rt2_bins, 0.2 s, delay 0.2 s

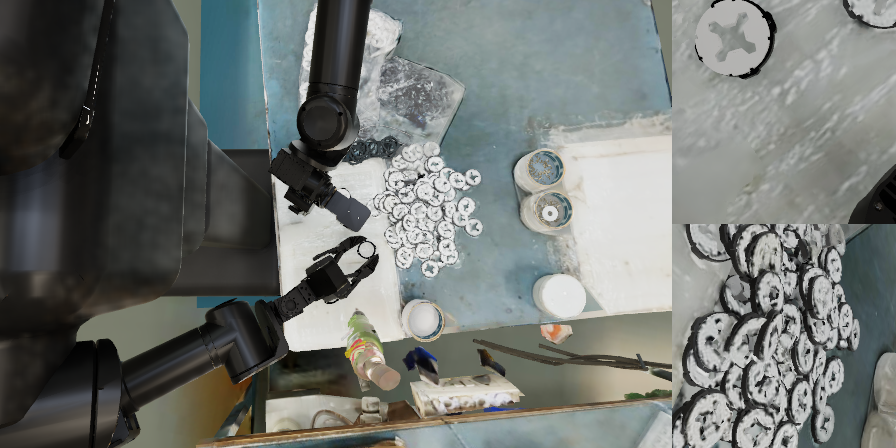R 310 -104 24, 71 49 -51, 57 -82 -1, 38. L 191 10 23, 0 0 -100, -58 -82 0, 35. Camera 245 -121 837, 0 9 -100, 100 0 0

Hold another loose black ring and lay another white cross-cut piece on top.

0 113 144 130 128 128 145 183 127 128 128 127 128 127 185
